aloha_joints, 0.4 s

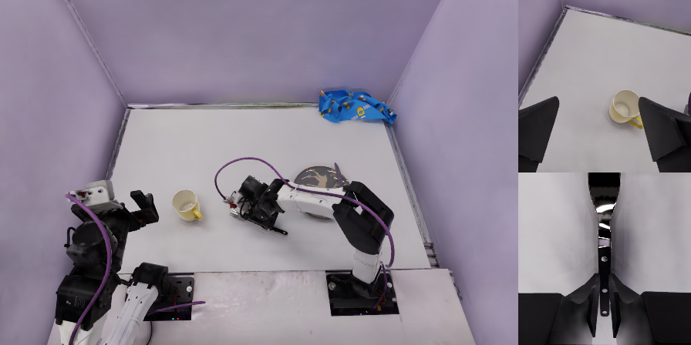R joints 54 107 68 -38 -3 -13, 200 -20 17, 9 22 -97, 92 -38 0, 12. L joints -12 16 51 -48 -18 -11, 164 326 292, 97 13 -21, 16 -98 13, 91. Camera -152 15 936, 52 -2 -85, -2 -100 1
[-0.205, 0.276, 0.891, -0.838, -0.320, -0.200, 0.99, 0.948, 1.864, 1.193, -0.671, -0.048, -0.221, 0.13]

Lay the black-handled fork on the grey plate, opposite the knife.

[-0.205, 0.276, 0.891, -0.838, -0.320, -0.200, 0.99, 0.860, 1.761, 1.350, -0.923, -0.025, -0.099, 0.00]
